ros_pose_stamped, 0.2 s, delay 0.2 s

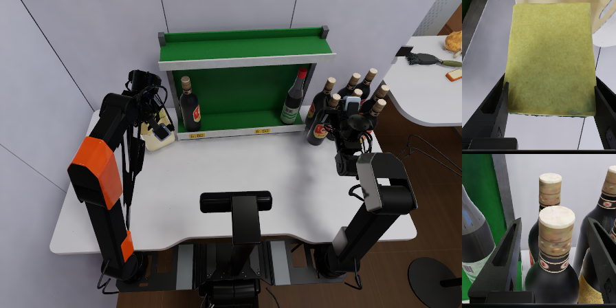R 467 -351 231, 100 -6 2, -6 -100 -1, 53. L 434 270 220, 66 19 -72, -54 79 -29, 63. Camera -131 23 838, 54 -3 -84, -2 -100 2
right_pose: {position: {x: 0.4674, y: -0.3515, z: 0.2309}, orientation: {x: 0.699, y: -0.022, z: 0.714, w: 0.018}}
right_gripper: {position: 0.0529}
left_pose: {position: {x: 0.4337, y: 0.2697, z: 0.2195}, orientation: {x: -0.320, y: 0.872, z: -0.030, w: 0.371}}
left_gripper: {position: 0.0633}

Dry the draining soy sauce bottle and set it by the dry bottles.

right_pose: {position: {x: 0.4684, y: -0.3515, z: 0.2096}, orientation: {x: 0.722, y: -0.020, z: 0.691, w: 0.020}}
right_gripper: {position: 0.0538}
left_pose: {position: {x: 0.4761, y: 0.2864, z: 0.1854}, orientation: {x: -0.239, y: 0.903, z: 0.087, w: 0.348}}
left_gripper: {position: 0.0235}
